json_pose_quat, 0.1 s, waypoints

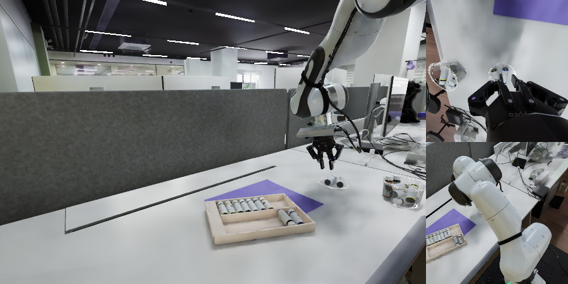R 548 -331 82, -18 -9 -98, 97 13 -19, 30. Camera 146 504 383, 80 -55 -23, -57 -82 -3
{"arm": {"position": [0.548, -0.331, 0.082], "rotation": [0.036, -0.654, -0.750, 0.092], "gripper": 0.030}}

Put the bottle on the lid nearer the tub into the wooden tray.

{"arm": {"position": [0.549, -0.338, 0.074], "rotation": [0.039, -0.664, -0.740, 0.095], "gripper": 0.031}}
